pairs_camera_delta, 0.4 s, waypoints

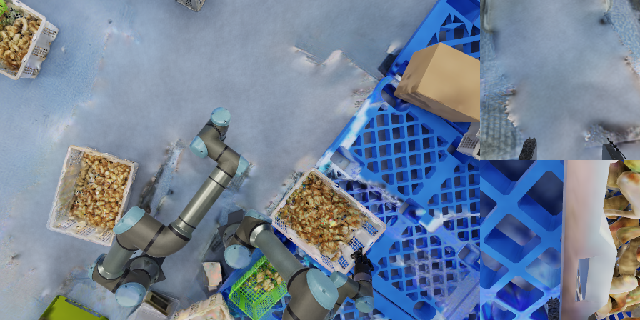R 610 456 1520, 29 -48 83, -79 -61 -8, 16. L -124 -50 1408, -18 35 92, -81 -58 7, 48. Camera 1749, 1 13 -99

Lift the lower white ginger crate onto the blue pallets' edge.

R: position x=+11 y=+11 z=-2 rotation rx=-0.2 ry=+0.6 rz=+0.5 grip=-16 | L: position x=+0 y=+0 z=+0 grip=-1
